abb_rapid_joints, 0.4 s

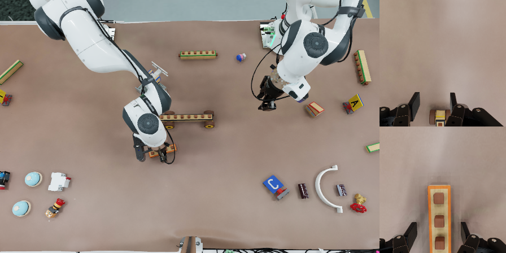R joints 29 51 6 -80 -6 131 112, 601 -110 13, 1 0 -100, -96 -29 -1, 68. L joints -17 -6 -8 -137 -11 134 -107, 443 306 203, -1 -14 -99, 100 0 -1, 48. Camera 861 37 1038, -35 -2 -94, -1 100 -2
T_ROB_R: MoveAbsJ [29.1,51.3,6.4,-79.5,-6.5,131.4,111.7], vmax, fine, tool0;
T_ROB_R: g_MoveTo 67.6;
T_ROB_L: MoveAbsJ [-16.6,-5.5,-8.4,-137.0,-11.0,134.3,-107.2], vmax, fine, tool0;
T_ROB_L: g_MoveTo 48.0;

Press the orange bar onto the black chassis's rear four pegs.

T_ROB_R: MoveAbsJ [28.9,51.1,6.5,-79.8,-6.3,130.9,111.6], vmax, fine, tool0;
T_ROB_R: g_MoveTo 67.2;
T_ROB_L: g_MoveTo 47.5;
